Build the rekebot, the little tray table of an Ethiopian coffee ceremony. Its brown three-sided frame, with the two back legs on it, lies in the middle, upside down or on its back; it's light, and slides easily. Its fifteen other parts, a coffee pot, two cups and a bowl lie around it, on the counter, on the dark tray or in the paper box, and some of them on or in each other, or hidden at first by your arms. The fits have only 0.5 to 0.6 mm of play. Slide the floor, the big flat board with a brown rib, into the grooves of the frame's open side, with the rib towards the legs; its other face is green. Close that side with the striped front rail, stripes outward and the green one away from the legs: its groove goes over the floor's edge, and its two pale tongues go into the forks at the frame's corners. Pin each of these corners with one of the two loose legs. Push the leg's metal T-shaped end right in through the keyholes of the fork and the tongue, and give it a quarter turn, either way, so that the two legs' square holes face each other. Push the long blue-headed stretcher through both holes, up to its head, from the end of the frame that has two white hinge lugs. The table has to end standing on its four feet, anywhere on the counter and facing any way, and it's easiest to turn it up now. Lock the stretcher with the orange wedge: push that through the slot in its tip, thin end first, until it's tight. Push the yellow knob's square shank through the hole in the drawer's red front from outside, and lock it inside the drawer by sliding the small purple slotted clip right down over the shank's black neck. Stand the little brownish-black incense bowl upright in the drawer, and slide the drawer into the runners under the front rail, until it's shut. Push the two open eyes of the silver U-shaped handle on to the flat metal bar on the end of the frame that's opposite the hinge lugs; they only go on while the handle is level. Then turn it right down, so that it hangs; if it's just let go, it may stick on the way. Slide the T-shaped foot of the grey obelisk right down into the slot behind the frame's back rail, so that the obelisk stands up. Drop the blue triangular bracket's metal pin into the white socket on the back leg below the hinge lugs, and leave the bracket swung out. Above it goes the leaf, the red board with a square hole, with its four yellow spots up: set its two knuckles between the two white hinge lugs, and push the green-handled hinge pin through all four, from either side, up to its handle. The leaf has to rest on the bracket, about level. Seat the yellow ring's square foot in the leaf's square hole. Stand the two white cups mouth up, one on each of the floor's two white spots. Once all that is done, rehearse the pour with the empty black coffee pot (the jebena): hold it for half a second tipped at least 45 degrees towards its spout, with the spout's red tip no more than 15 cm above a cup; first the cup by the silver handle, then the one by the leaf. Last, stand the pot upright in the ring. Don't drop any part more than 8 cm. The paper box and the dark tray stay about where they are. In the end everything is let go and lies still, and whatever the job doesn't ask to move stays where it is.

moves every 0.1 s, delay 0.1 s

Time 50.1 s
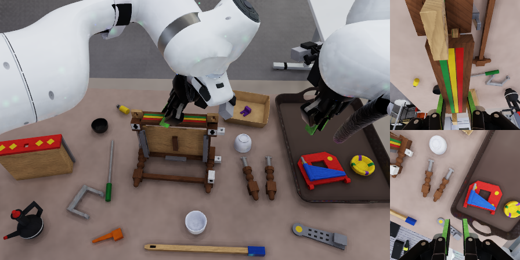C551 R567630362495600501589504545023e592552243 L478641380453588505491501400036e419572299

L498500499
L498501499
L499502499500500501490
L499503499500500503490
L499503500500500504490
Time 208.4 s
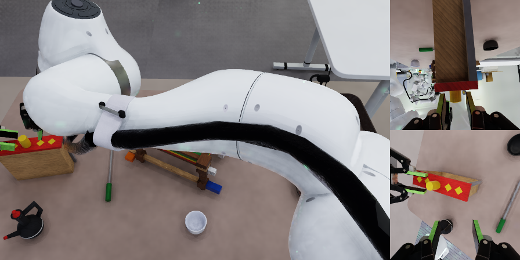C551 R420635362457590499585541533046e546578293 L386645365589542516482500598035e358553257

R520495509497505500500 L490489497501502502500
R524495510496506499500 L485482497501504504500
R534493517495508498500 L480476497501505505500
R522495511497505499500 L488486497501504503500
R518495508497504499500 L497494499502505504500
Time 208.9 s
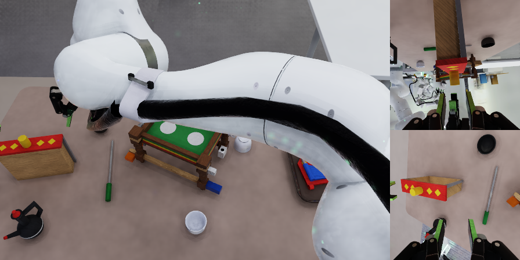C551 R431632368458591497588541522042e552575293 L380638364588547513487497599035e357553255

R523494510496506499500 L499495499503508506500
R534490518495508498500 L495491501503509508500
R522493510497505499500 L496494501501506505500
R517495507497504499500 L499498500501506505500
R522493511496506498500 L501499500502508506500
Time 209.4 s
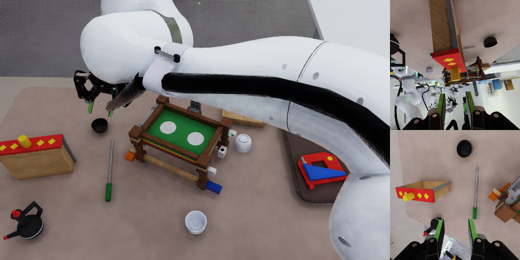C551 R442629373459591495591541510042e557572293 L378636364584555505500492600035e358553256

R534488518496508498500 L500496502502510508500
R521491510497505499500 L500498501501507504500
R517494507497505499500 L501500501501507504500
R522494511496507498500 L501499501502509504500
R532488518496507498500 L502498503502511506500
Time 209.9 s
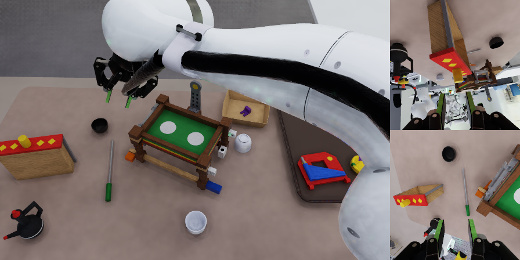C551 R454625380461592494592539497042e560571294 L379635364578563495515489598035e361552261

R521491509497504499500 L501499502501507504500
R517493508497505499500 L501500501501507504500
R523494512496507498500 L502500500501509504500
R533490518496508498500 L504499503501511505500
R520492510497505499500 L503500503500508503500
